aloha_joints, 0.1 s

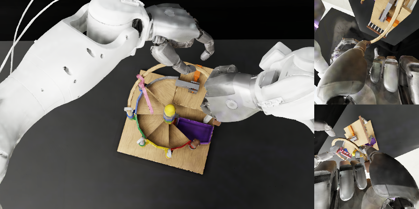R joints 145 -32 -58 103 -125 -33 29, 432 -94 315, 43 5 -90, 11 -99 -1, 5, tips -43 -87 190, -41 -99 191, -26 -77 96, -8 -80 90, 10 -86 79. L joints 111 -21 -27 63 -64 14 33, 500 -49 317, -37 -44 -82, 76 -65 1, 23, tips -46 79 193, -44 110 193, -25 79 99, -6 81 93, 14 87 84. Camera 260 33 1030, 20 0 -98, 2 -100 0
[1.937, -0.363, -0.477, 1.108, -1.124, 0.236, 0.582, 0.23, -0.046, 0.079, 0.193, -0.044, 0.110, 0.193, -0.025, 0.079, 0.099, -0.006, 0.081, 0.093, 0.014, 0.087, 0.084, 2.531, -0.564, -1.005, 1.790, -2.188, -0.571, 0.500, 0.05, -0.043, -0.087, 0.190, -0.041, -0.099, 0.191, -0.026, -0.077, 0.096, -0.008, -0.080, 0.090, 0.010, -0.086, 0.079]

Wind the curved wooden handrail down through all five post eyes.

[1.927, -0.341, -0.482, 1.080, -1.125, 0.245, 0.597, 0.30, -0.047, 0.079, 0.193, -0.045, 0.111, 0.193, -0.025, 0.079, 0.099, -0.006, 0.081, 0.093, 0.014, 0.087, 0.084, 2.531, -0.564, -1.005, 1.790, -2.188, -0.571, 0.500, 0.00, -0.043, -0.087, 0.190, -0.041, -0.098, 0.190, -0.026, -0.077, 0.096, -0.008, -0.080, 0.090, 0.010, -0.086, 0.079]
